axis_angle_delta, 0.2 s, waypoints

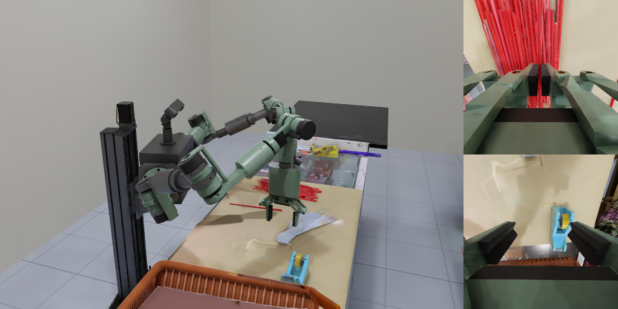R 545 -470 182, 0 0 -100, 96 -29 0, 74. L 577 137 61, 1 -1 -100, -33 -94 0, 4. Base. Head 0 41. Camera 525 -1635 835, -11 93 -34, 99 12 0

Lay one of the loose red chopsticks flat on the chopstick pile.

right position: 0.0 0.0 0.0; rotation: 0.11 -0.53 0.84 0.1; gripper: 7.5
left position: 0.5 1.0 -1.7; rotation: -0.04 0.24 0.97 3.5; gripper: 0.0
base: 0.0 0.0 0.1
head: 0.0 -0.1
